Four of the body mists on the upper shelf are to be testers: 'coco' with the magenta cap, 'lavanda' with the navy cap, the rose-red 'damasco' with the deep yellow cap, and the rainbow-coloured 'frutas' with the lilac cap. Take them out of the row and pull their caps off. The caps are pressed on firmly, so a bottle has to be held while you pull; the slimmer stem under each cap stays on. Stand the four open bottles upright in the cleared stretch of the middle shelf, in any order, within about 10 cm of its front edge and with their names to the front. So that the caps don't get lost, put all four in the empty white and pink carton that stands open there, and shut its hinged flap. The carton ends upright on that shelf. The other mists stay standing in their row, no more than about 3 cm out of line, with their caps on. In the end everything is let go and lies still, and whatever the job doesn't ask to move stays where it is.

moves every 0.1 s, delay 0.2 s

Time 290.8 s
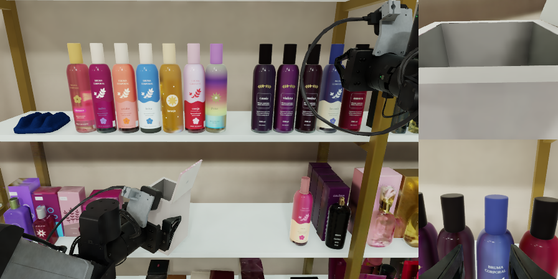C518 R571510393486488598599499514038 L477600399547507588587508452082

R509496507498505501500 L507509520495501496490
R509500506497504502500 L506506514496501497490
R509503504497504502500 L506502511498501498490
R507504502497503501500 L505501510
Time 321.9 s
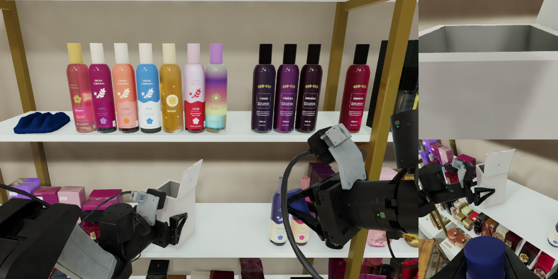C518 R534560344440538570576501565025 L479608413548502587588499452082

L501501500500500500489
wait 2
L501494500
L501487500
L500480500
L500474500
L496469488
L492464476
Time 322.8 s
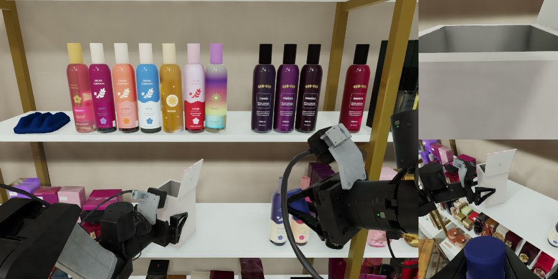C518 R534560344440538570576501565025 L479608414548503587588499452082

L489465462505501500490
L489464453509501502490
L491463453512502503490
L499463457517503508490
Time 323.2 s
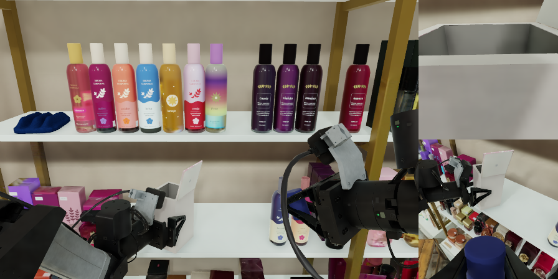C518 R534560344440538570576501565025 L478608407548510587588499452082

L507463461522504514490
R495506500500498500490 L512464464526505518490
R491512500499496499490 L516466464527506521490
R485521501498494498490 L517468464528507521490
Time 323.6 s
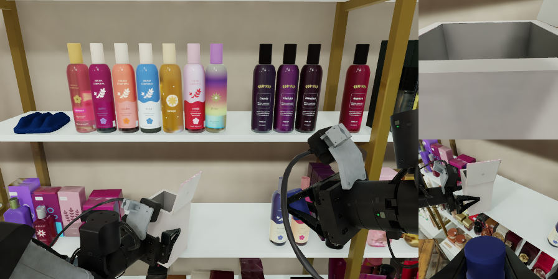C518 R534560344440538570576501565025 L477607395548511587587510451082

R479527501498493498490 L517469464527507521490
R476531502498492497490 L516470464527506521490
R475532504499492497490 L514465466529505521490
R475531507499492497490 L512458468531505519490
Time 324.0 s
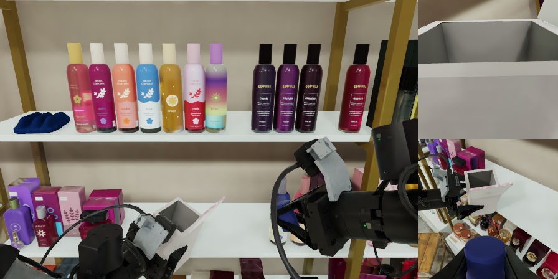C518 R529566344436542564571502570025 L483609385553512584576537447082

R475529508500493498490 L511450471534504517490
R482520508501495498490 L506442481532503509490
R484518509501497499490 L506440482532503508490
R486515509502498499490 L506441482532503507490
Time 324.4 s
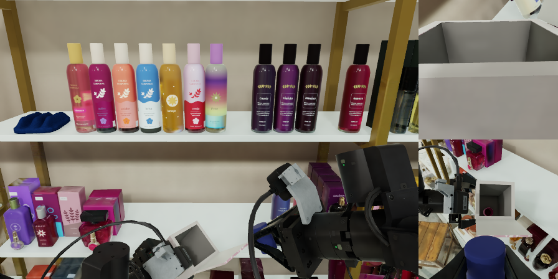C518 R521576344431546556564502577025 L489615374556519580559559445082

R486515507 L506444482530502506490
R487514507501498500490 L507446483528503504490
R489512508 L505447486526502502490
R491511507 L503446489526501500490
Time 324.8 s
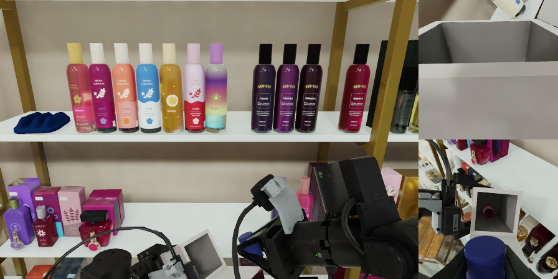C518 R517581346430547554562501579025 L492613369558519579545574450082

R491510506 L502445490525501499490
R493508504 L501445493523501496490
R493508505 L500444494522501495490
R493510505 L501445493522501494490
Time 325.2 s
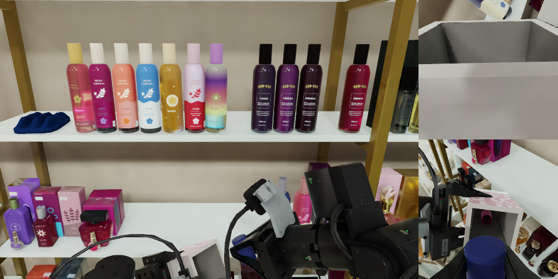C518 R515584348430547554561501579025 L494614365559520578535581453082

R492511505 L502446492522501495490
R493511504 L502446492521501494490
R495507503 L501446495520501492490
R497505502 L499445498519500490490
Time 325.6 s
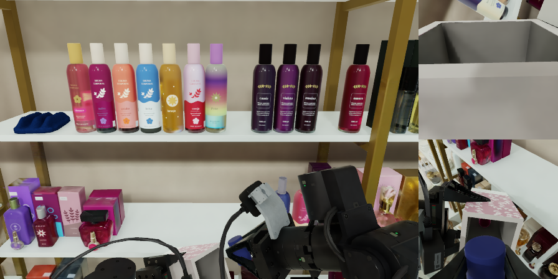C518 R513585349430547554561500579025 L494614363559520578529585456082

R497505501 L498446499518500489490
R497506500 L499446499518500488490
R497506500 L499445499518500488490
R498505500 L499447500517500488490
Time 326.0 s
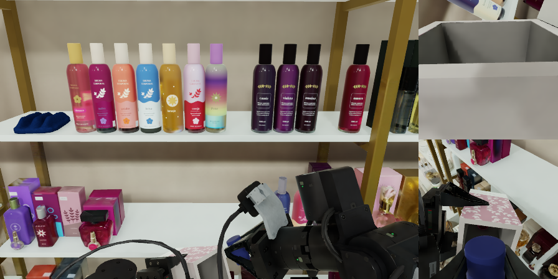C518 R513585349430546554561500579025 L495614362559520578527586457082

R499503500 L500452501516500489490
L501461501514500491490
L501471501511500493490
L501478501508500495490
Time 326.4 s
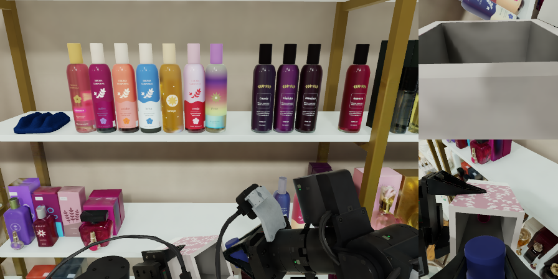C518 R512587349430547554561501579025 L494607362560512579531588464082

L500483501506500496490
L500487501505500497490
L500490501503500498490
L501494500
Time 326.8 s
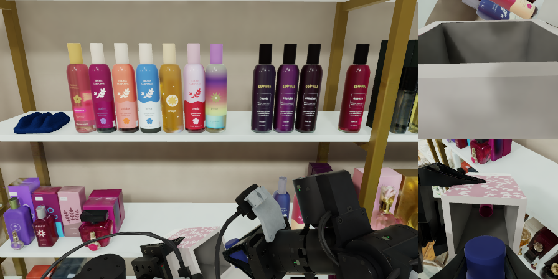C518 R512587349430547554561501579025 L494602362560505580534589469082

L501498500
hold
hold
R490503504501503498490
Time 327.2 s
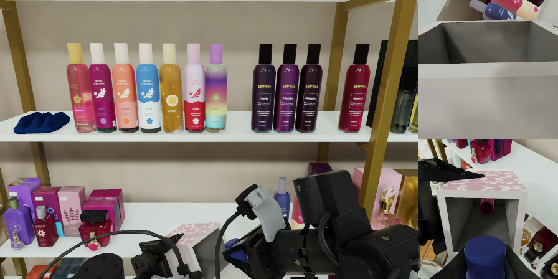C518 R512587349430547554561501579025 L494600362560502580536589471082

R479506509503507497490
R472509517503507498490
R475511527502508499490
R483513532502508500490
R485513529503506501490
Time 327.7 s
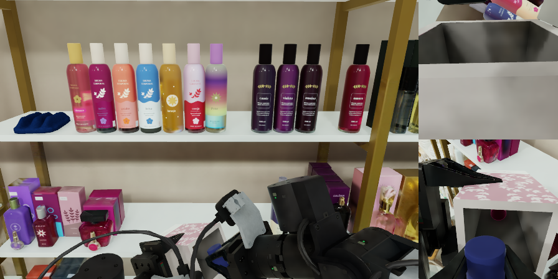C518 R504590350431548554561499579025 L494600362560502580536589471082

R487509521504504502490
R489507517504502502490
R493501512503502502490
R496497508503501502490
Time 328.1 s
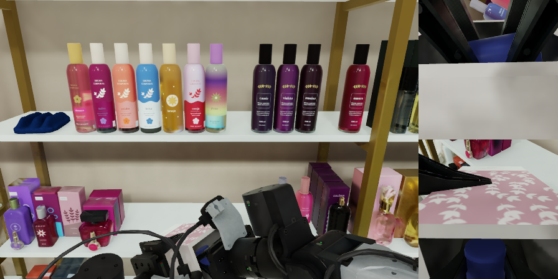C518 R499597357434550557565498576025 L494600362560502580536589471082

R498496505502501502514
R499497503501501501514
R500499502501501501512
R499500501
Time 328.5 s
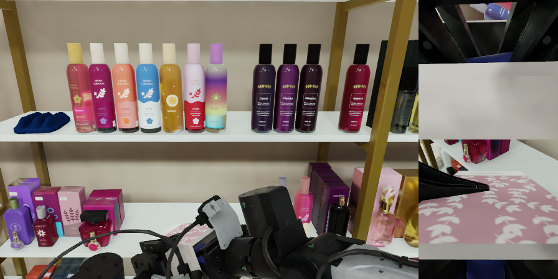C518 R498597359435548559566497575031 L495600362560502580536589471082

hold
hold
R509492491
R519486482
